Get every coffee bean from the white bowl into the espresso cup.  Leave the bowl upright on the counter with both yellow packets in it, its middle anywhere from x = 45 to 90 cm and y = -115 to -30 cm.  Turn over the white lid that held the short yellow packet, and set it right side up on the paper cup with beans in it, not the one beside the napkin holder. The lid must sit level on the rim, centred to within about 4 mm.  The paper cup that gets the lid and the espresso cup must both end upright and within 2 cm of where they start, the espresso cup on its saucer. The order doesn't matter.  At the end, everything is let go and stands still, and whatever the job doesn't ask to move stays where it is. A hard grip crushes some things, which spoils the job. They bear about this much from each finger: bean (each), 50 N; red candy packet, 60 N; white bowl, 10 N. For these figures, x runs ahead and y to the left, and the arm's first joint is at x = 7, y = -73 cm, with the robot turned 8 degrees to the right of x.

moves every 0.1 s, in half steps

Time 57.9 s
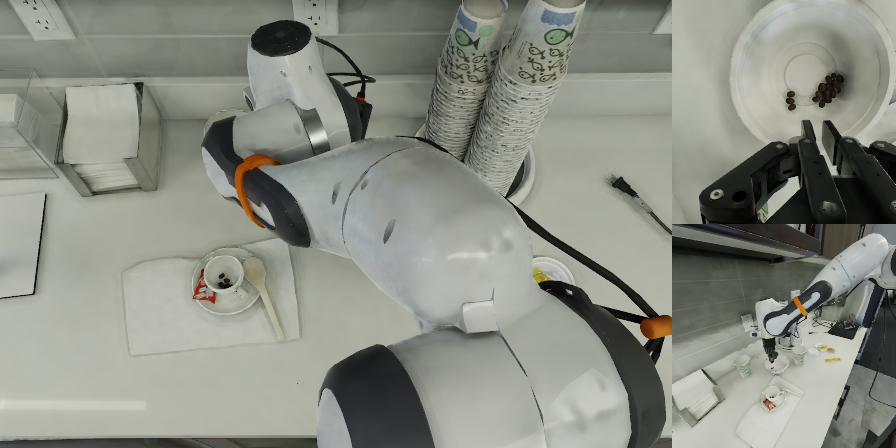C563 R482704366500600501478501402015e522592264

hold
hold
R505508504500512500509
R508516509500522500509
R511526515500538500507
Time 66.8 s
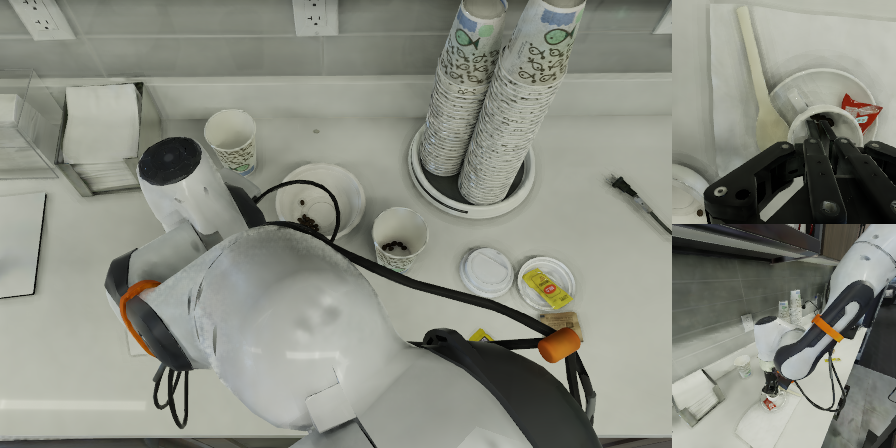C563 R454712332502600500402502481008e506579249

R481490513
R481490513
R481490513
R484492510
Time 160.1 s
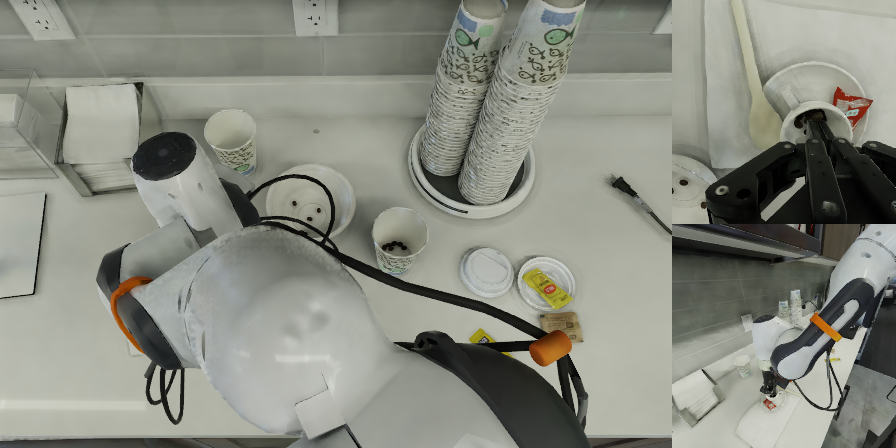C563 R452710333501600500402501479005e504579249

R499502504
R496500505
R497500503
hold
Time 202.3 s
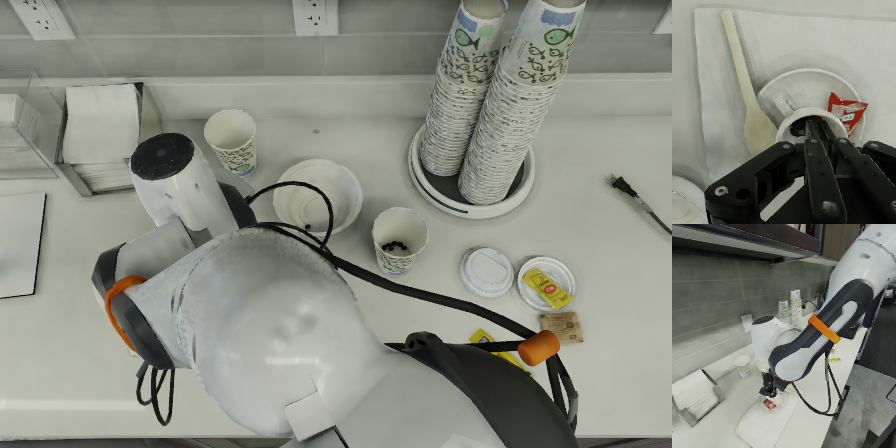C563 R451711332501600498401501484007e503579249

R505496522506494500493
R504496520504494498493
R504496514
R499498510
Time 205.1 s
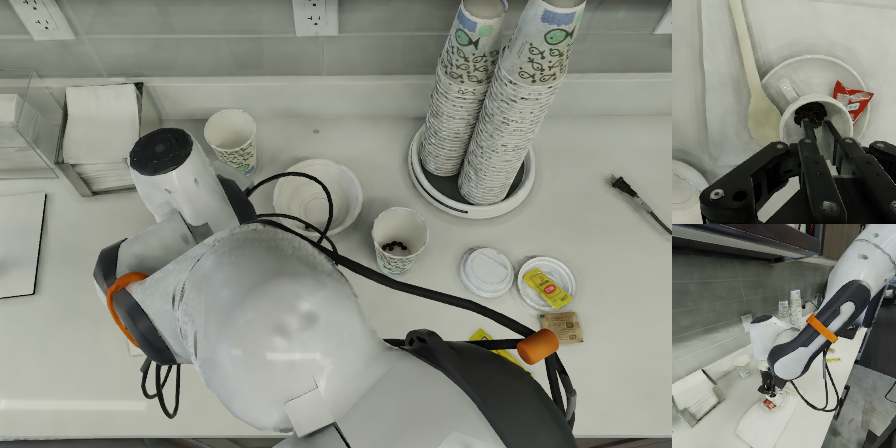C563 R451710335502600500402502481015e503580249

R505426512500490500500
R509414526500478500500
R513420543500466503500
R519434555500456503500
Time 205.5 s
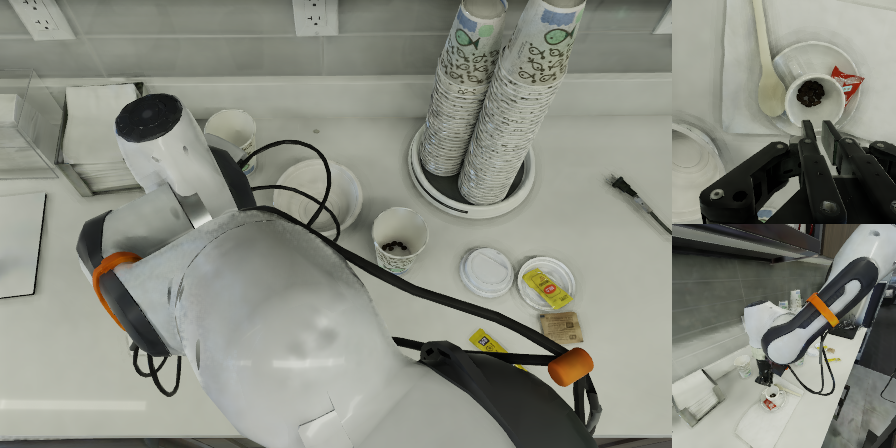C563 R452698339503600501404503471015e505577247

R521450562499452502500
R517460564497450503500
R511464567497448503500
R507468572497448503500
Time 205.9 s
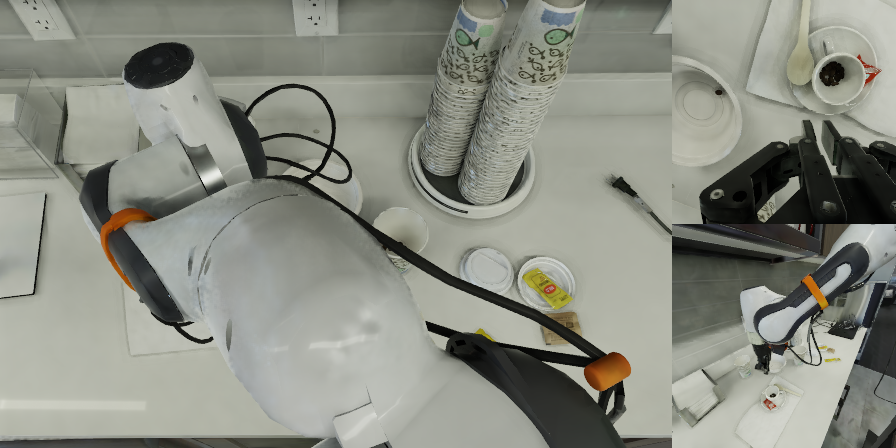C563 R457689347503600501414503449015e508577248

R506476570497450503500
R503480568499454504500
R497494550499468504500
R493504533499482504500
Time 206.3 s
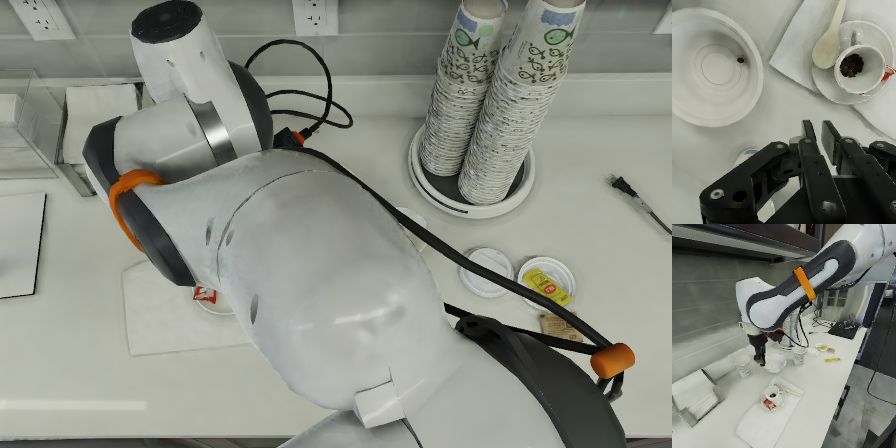C563 R459684354503600501425503434015e509580252

R490510521499490504500
R488512514499494504500
R491512511499494504500
R494510510
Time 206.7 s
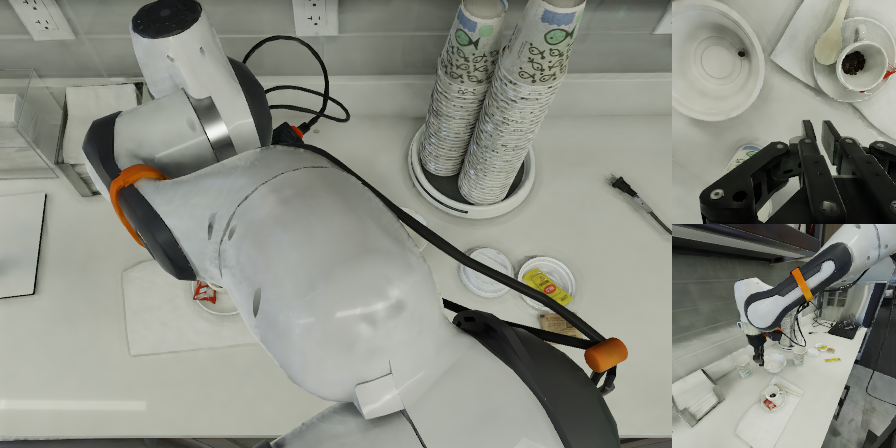C563 R458685355502600501427502432015e509581253

R497510510
R498506509
R499504504
hold
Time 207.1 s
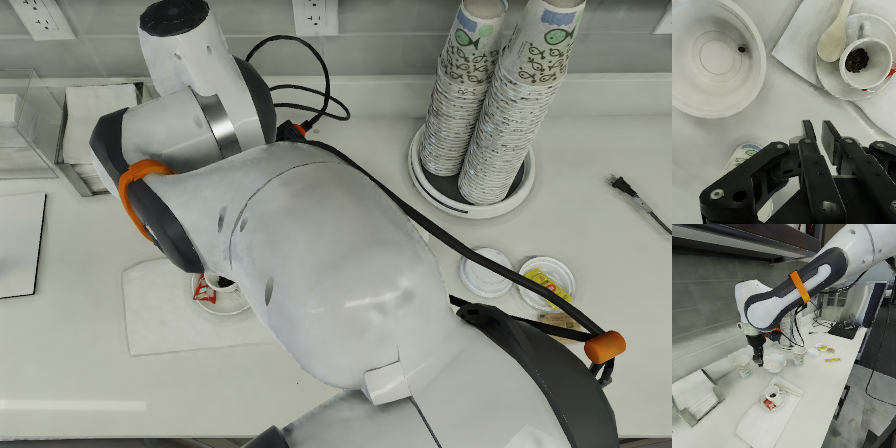C563 R458686357500600501428501431015e510583254

hold
R497498497
hold
hold
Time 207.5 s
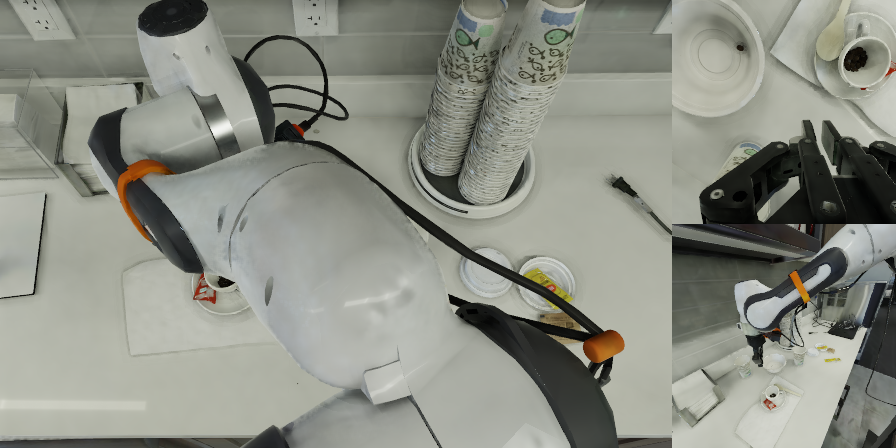C563 R457686357500600501428501431015e510583255

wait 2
R521512515
R542526531
R560542546
R571552558
R572558567
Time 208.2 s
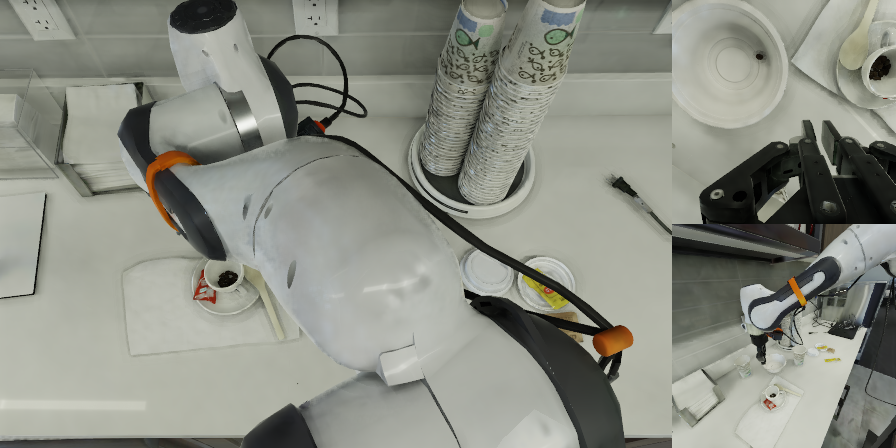C563 R466691361501600500428500431015e512586257

R548544554
R543542555
R538538554
R538538554
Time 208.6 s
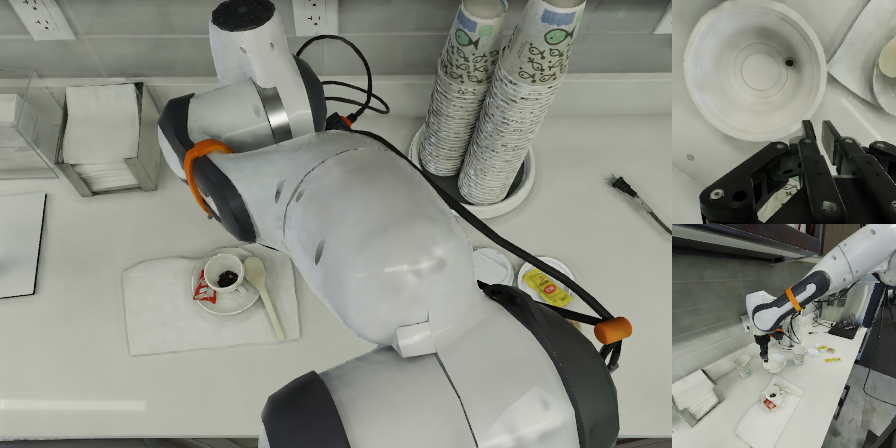C563 R473696367501600499428500431015e514591262

R537536552
R529530543
R523526538
R518520534
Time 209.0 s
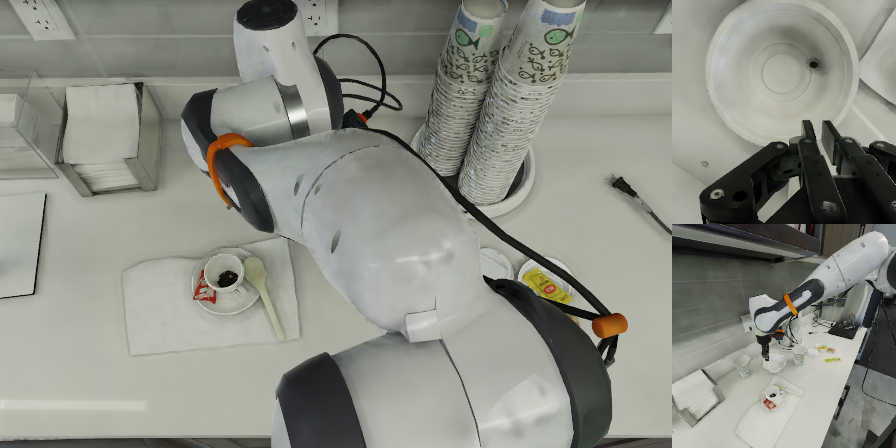C563 R478700371501600499428500431015e515595264

R517518530
R515516529
R515516526
R516516524
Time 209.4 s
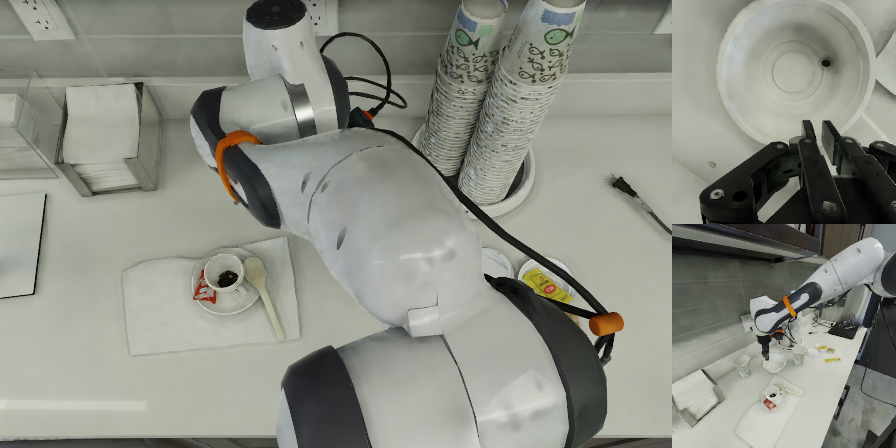C563 R480702374501600500428500431015e516598266

R516516521
R514514520
R510510516
R507506514
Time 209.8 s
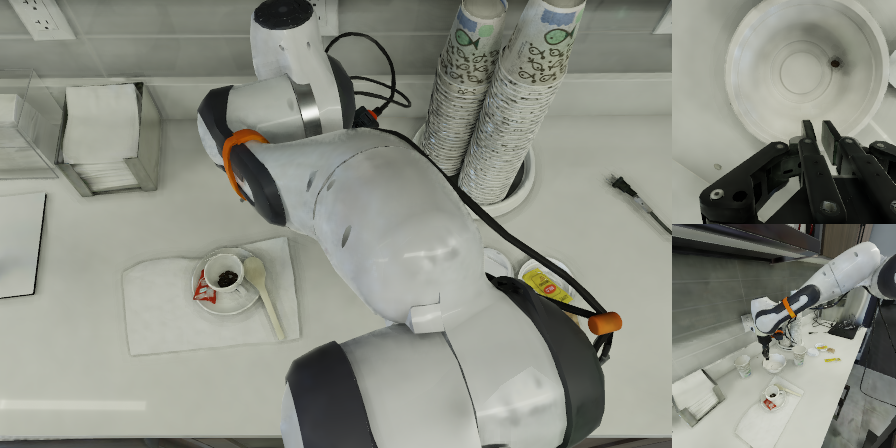C563 R482703375500600500428500431015e516599267

R504504511
R502504510
R504504508
R504504508
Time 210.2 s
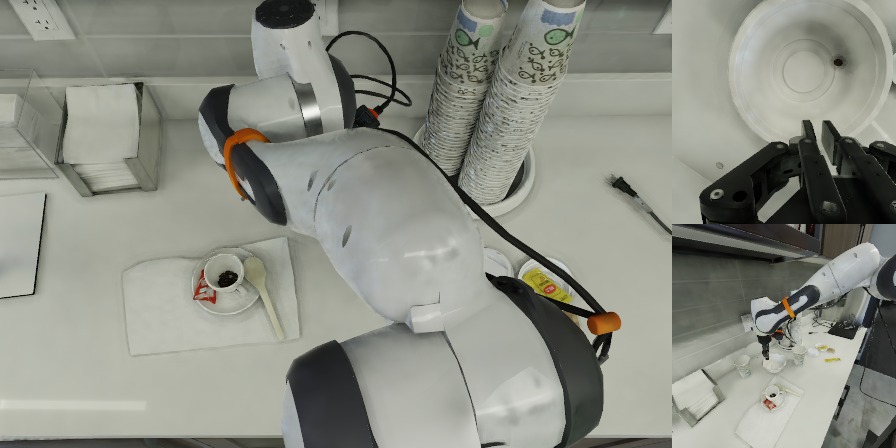C563 R482704376500600500428501431015e516600267

R500504506
R499502504
R496502502
R496500499
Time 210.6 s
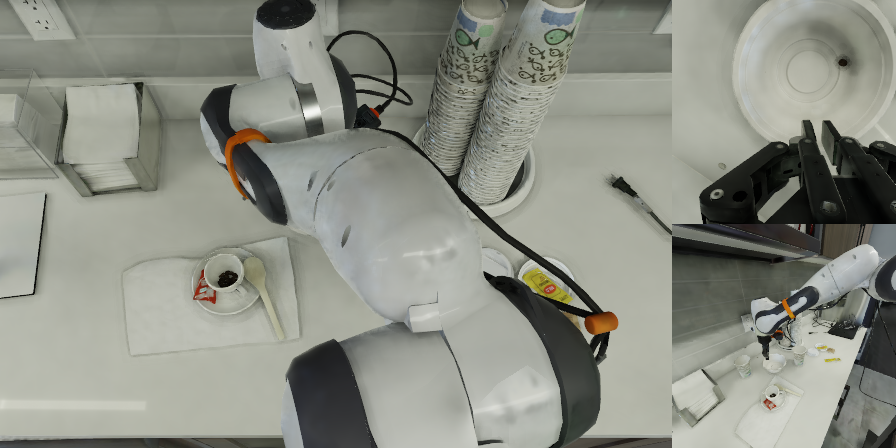C563 R483704377501600501428501431015e516600267

R496500499
hold
hold
hold
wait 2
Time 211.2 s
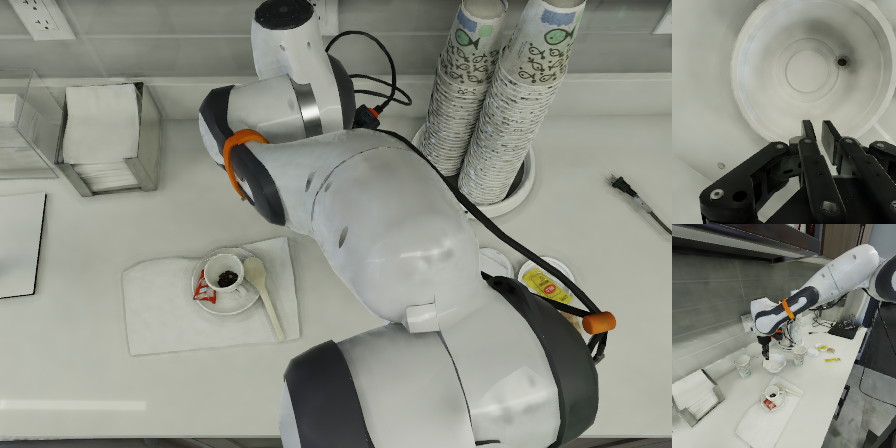C563 R482704376501600501428501431015e516600267

hold
hold
R501502496500514500506
R503504490500528500506
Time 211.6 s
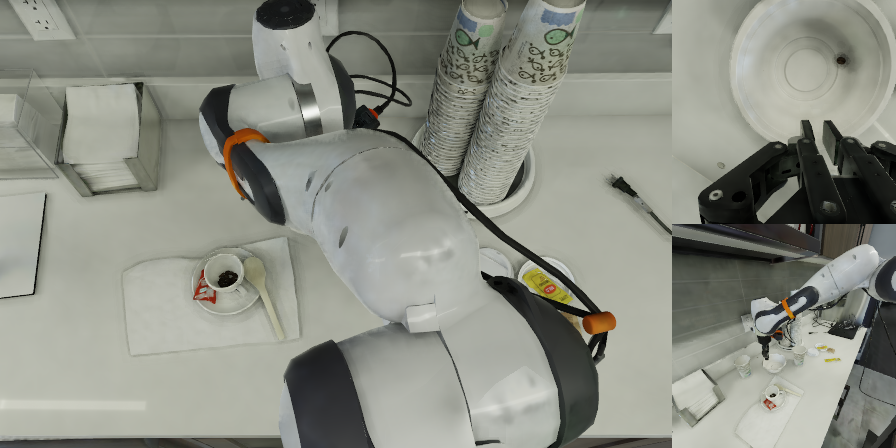C563 R482704377500600501426501432019e515600267

R506508484501542498500
R507510477500550497500
R506512468500556497500
R507508464498558499500
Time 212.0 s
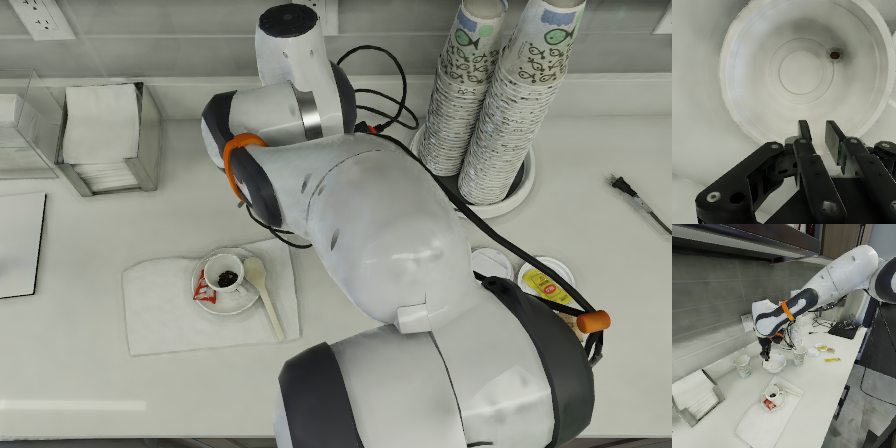C563 R483707376500600501413501450021e515600267

R510504461498560499500
R512500458498560499500
R512498455498560499500
R512498452497560497500
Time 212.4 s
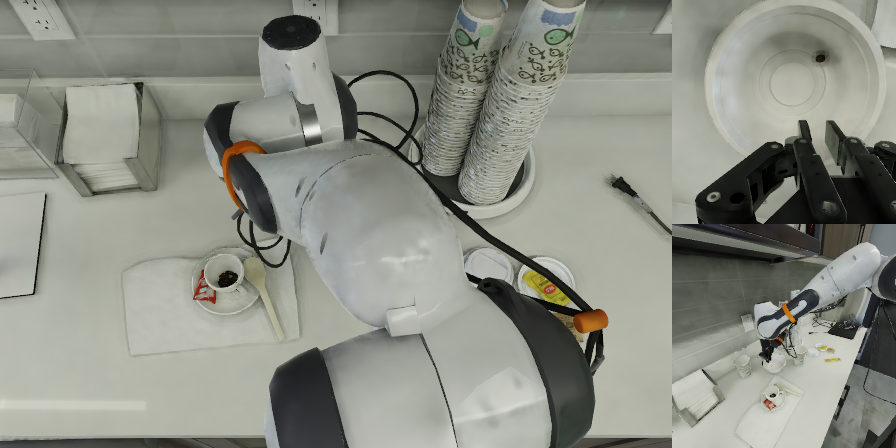C563 R483708374500600501403500477021e513598266

R512498452497560497500
R512500452497560497500
R510500454498558499500
R509502452498558499500
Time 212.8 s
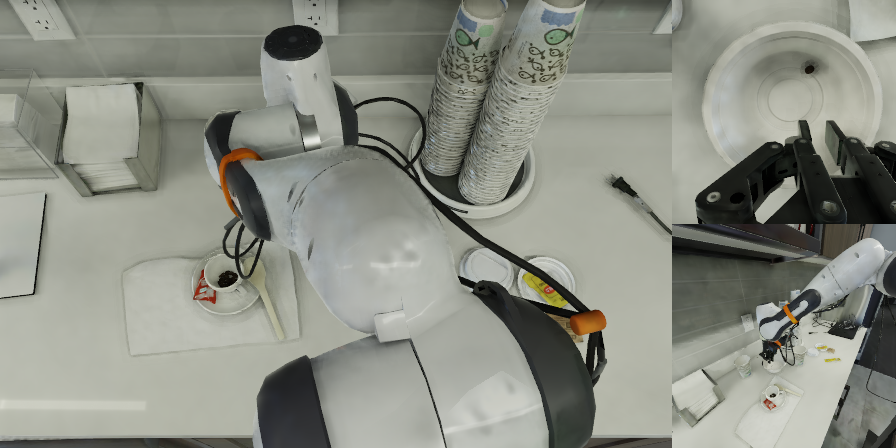C563 R484710372501600501400501504021e512596264

R510502451498560499500
R510504451498560499500
R509510450498560499500
R507516448497560497500
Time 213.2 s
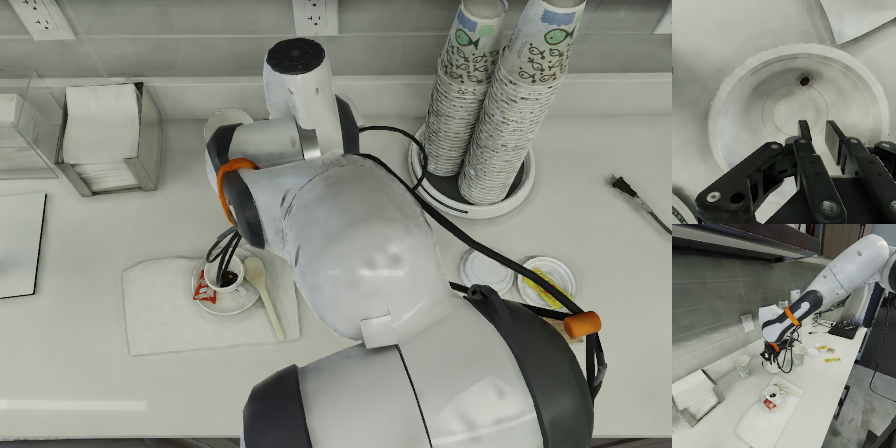C563 R486712369501600501405501532021e510594262

R506530453497544497500
R502536457498528499500
R501536464497518500500
R499534467497512500500
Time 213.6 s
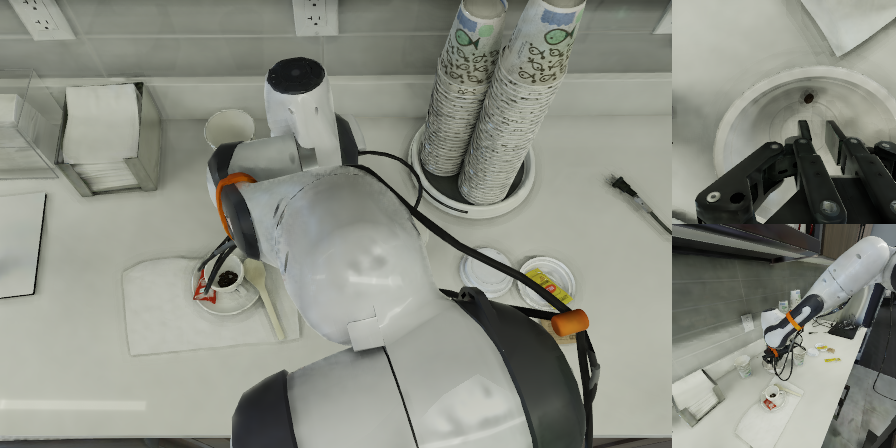C563 R486716366501600500410501545021e509594262

R498530472497508500500
R497524476498506499500
R495524478
R493522478
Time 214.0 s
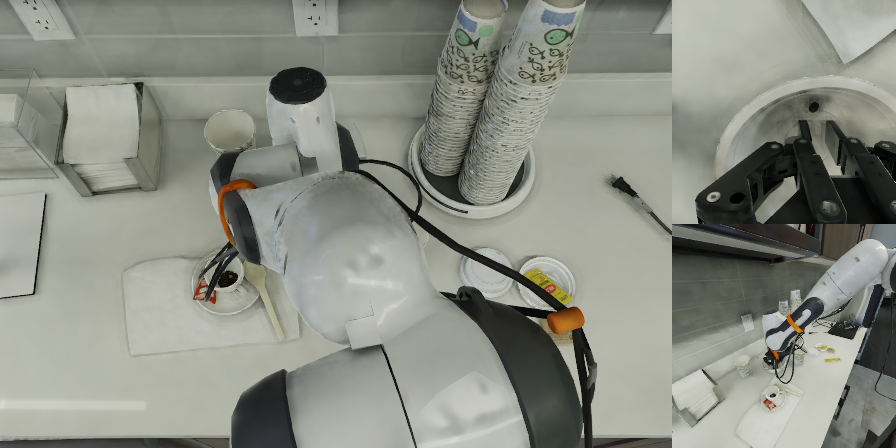C563 R486719364501600500411501546021e509594262

R493520478
R493522478
R494524476
R494522476
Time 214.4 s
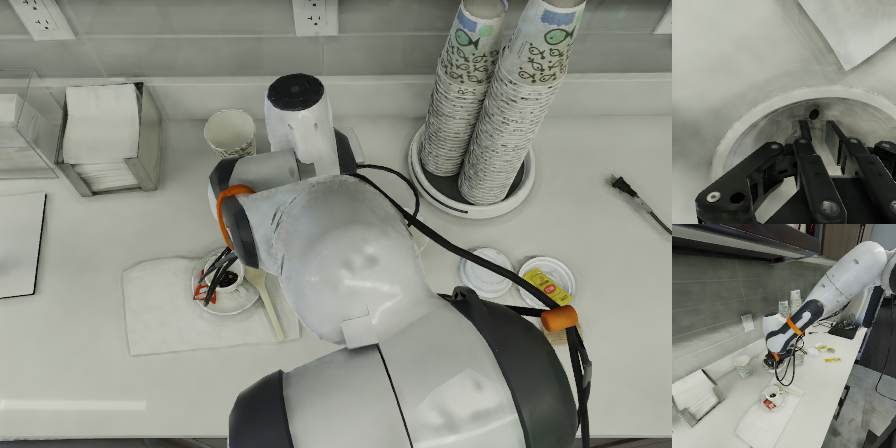C563 R486721363501600500411501546021e508595262

R495518478
R496512480
R496508483
R496506483
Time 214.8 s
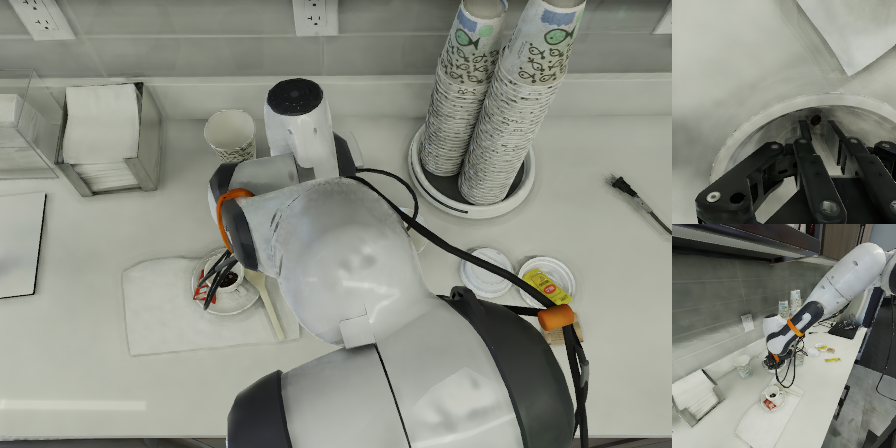C563 R485722363502600500411501546021e508595262

R497506485
R497504485
R499504486
R499504486
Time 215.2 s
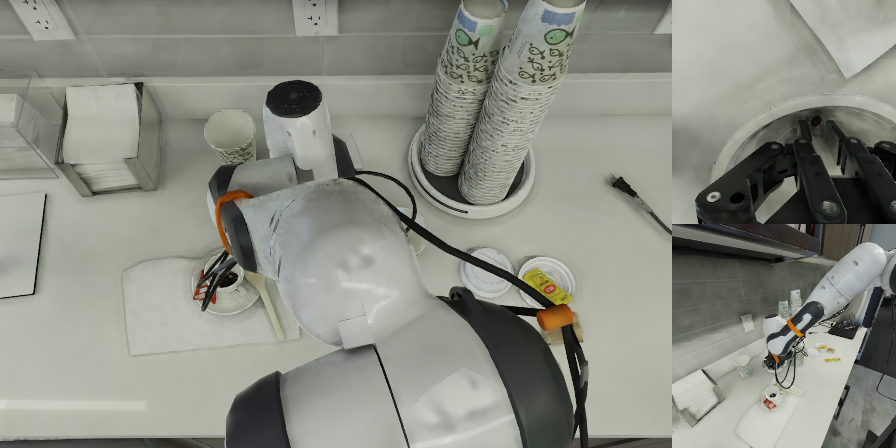C563 R485722362501600500412501548021e508595262

R500504487
R500504487
R501504490497498500479
R501504490497498500479
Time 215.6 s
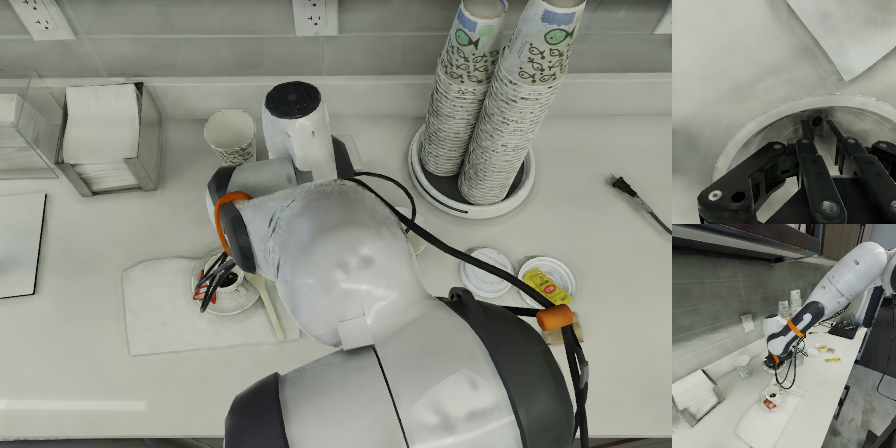C563 R485722362501600500412501548013e508594262

R502504491497498500482
R501504493498498499491
R500504494498498499493
R500504494498498499493
R500504494498498499493
R501504496
R501504496
R501504496
R501504496
R501504496
R501504496
R501504496
R501504496
R501504496
R501504496
R501504496
R501504496
R498476493
R496450492
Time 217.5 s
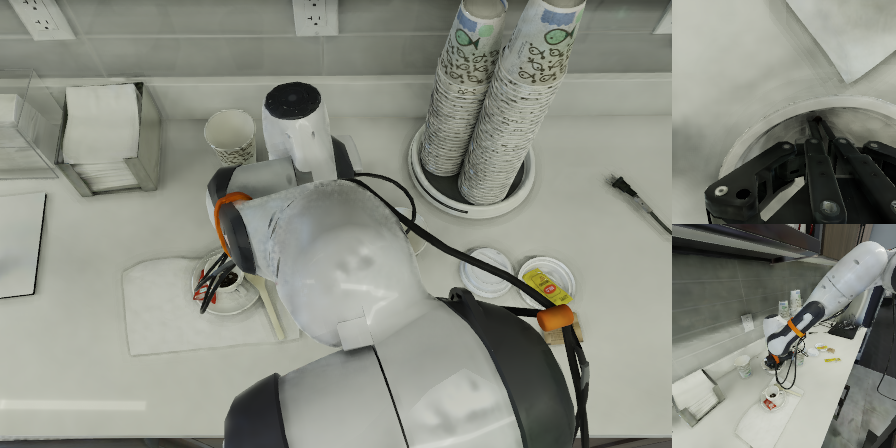C563 R485722361501600500412501548007e508593261

R489408485498496499493
R483370480498494499493
R466372463498484499493
R455392448497472497493
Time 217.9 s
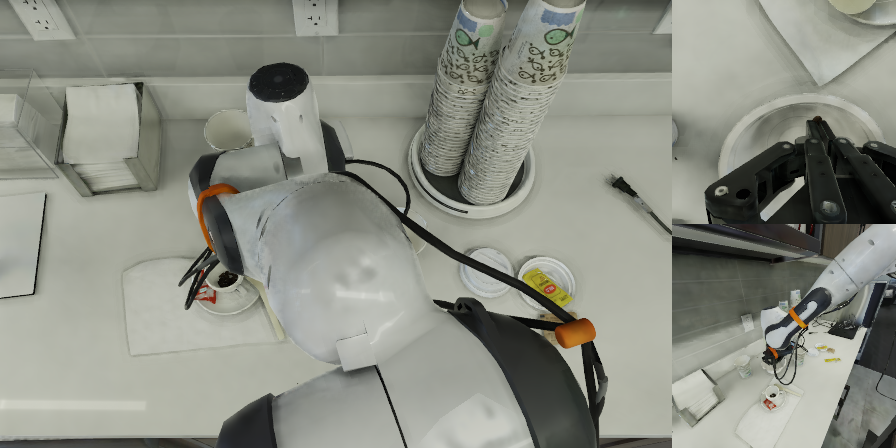C563 R480710360501600501410500544007e507587257

R454426443497470497493
R447456436497462497493
R445472435497458497493
R455478448497462497493
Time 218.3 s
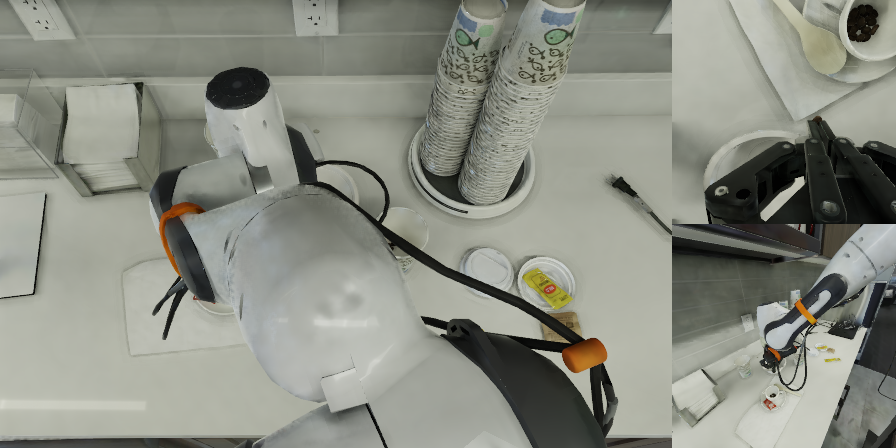C563 R470705350501600500405501530007e506581252

R452478451498460499493
R447474455501456498493
R456474462501460498493
R449472462503460500493
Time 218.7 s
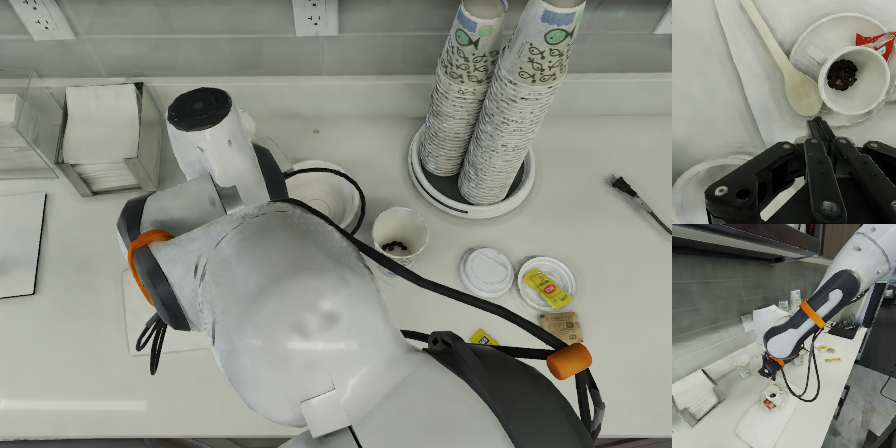C563 R461705342502600498401502514007e504579249

R446472462503458500493
R452472467504462501493
R458486472504464501493
R467496480504468501493
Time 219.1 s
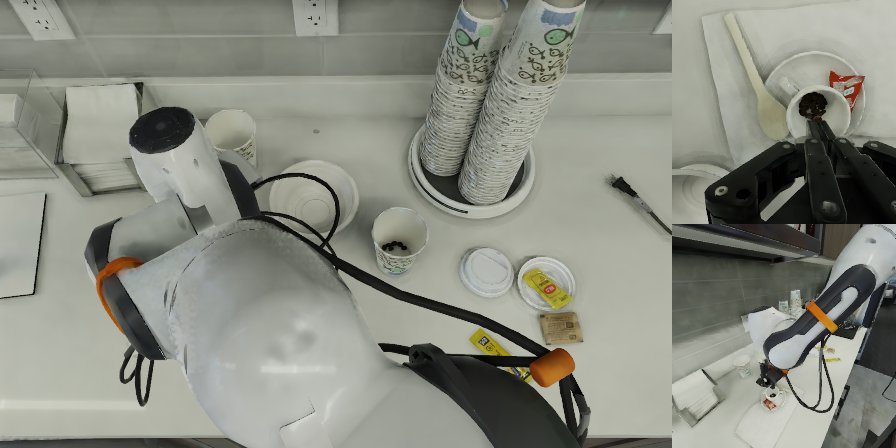C563 R452704335502600498400502498007e503577246

R476502488504472501493
R489508501506480500493
R498510512506486500493
R503510521504490501493
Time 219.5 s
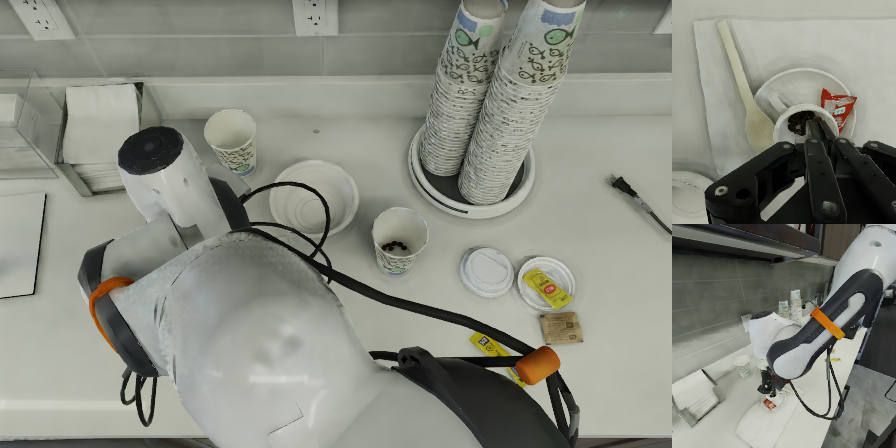C563 R450707331502600499400502491007e502577246

R503508524504492501493
R504510527504492501493
R504510529504492501493
R505512531504494501493
